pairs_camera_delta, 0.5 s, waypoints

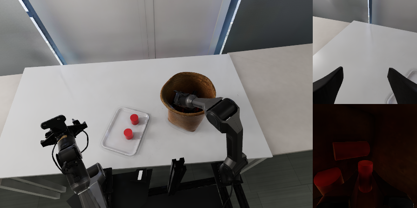R 211 20 1075, 45 19 88, 35 -94 2, 23. L -376 88 770, -47 -34 81, 86 -40 33, 79. Camera 972, -2 -53 -85

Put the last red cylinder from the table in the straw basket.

R: position x=-4 y=-2 z=-10 rotation rx=+0.3 ry=-1.1 rz=+1.0 grip=+13 | L: position x=+0 y=+0 z=+0 rotation rx=-0.1 ry=+0.0 rz=+0.0 grip=+1
